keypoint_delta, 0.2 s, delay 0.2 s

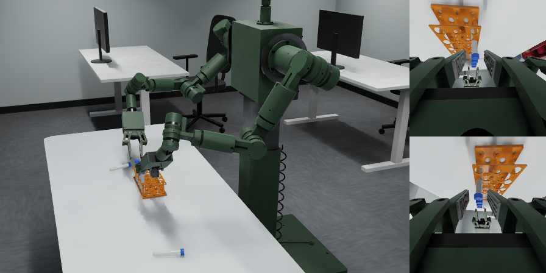R -291 772 1884, 15 62 -77, 96 8 25, 37. L -230 768 1706, -34 60 72, -92 -7 -38, 37. Base. Camera 883, 0 34 94, 100 0 0

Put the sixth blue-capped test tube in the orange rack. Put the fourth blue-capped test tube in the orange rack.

R506487536468487495457533514 L551487430468486483470534463 B500500500
